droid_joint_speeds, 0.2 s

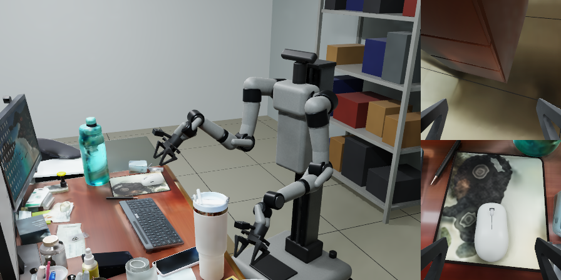R joints -5 -9 10 -123 -13 83 -3, 607 -268 106, 69 -18 -70, -26 -97 0, 88. L joints 5 13 1 -96 0 41 0, 593 281 -103, 73 13 -67, 0 -98 -20, 89. Torso joints 520. Base. Camera 1493 1233 828, -58 -74 -34, -79 62 0

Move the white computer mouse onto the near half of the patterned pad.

[0.00, 0.00, 0.00, 0.01, 0.00, 0.00, 0.00, 0.00, 0.00, 0.00, 0.00, 0.00, 0.00, 0.00, 0.00, 0.01, 0.000, 0.000, 0.000, 0.00]
